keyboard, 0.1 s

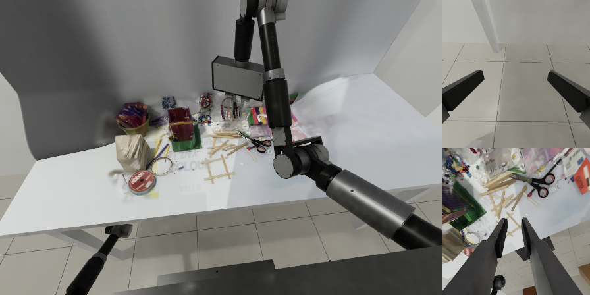R 51 411 485, -1 100 0, 92 1 -39, 17. L -477 996 458, -9 66 75, 99 -1 12, 82. Base. Head -7 50. Camera 611, 0 77 63, 100 0 0

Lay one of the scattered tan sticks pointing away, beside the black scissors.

R> a1 f5 s2 e1 x1
